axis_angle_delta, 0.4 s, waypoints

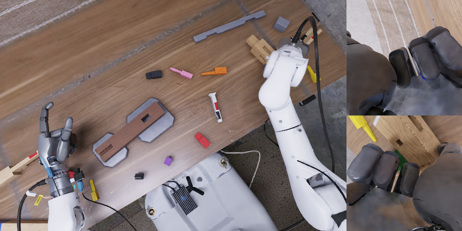R 490 -487 33, -1 -2 -100, -9 100 -2, 39, tips -24 -140 238, -22 -185 237, -4 -138 138, 19 -142 130, 32 -145 124. L 657 182 169, 42 -90 13, 83 32 -46, 94, tips -62 117 230, -64 226 227, -18 138 131, 4 142 127, 22 145 123. Camera 386 2 768, 18 -11 -98, -54 -84 0

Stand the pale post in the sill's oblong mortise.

right position: 0.3 -0.2 3.3; rotation: -0.59 -0.53 0.61 0.8; gripper: 0.0; thumb: 0.0 0.1 0.0; index: 0.0 0.0 0.0
